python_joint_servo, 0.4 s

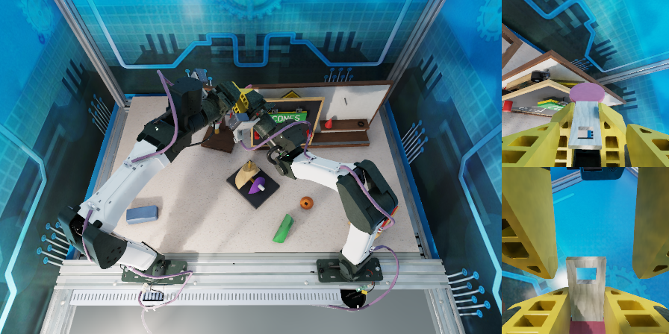R joints 37 102 64 63 -7 -67, 403 31 380, 64 65 41, -1 -52 85, 21. L joints -30 84 89 -23 2 -63, 382 51 398, 78 -55 -31, -3 -53 85, 49. Camera -158 -4 961, 50 0 -87, -1 -100 -1
right.servo_j([0.646, 1.789, 1.123, 1.099, -0.123, -1.164])
right.gripper.move(0.021)
left.servo_j([-0.519, 1.469, 1.555, -0.405, 0.042, -1.097])
left.gripper.move(0.049)

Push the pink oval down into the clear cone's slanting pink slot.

right.servo_j([0.645, 1.789, 1.121, 1.100, -0.112, -1.166])
right.gripper.move(0.016)
left.servo_j([-0.518, 1.475, 1.548, -0.403, 0.043, -1.092])
left.gripper.move(0.048)
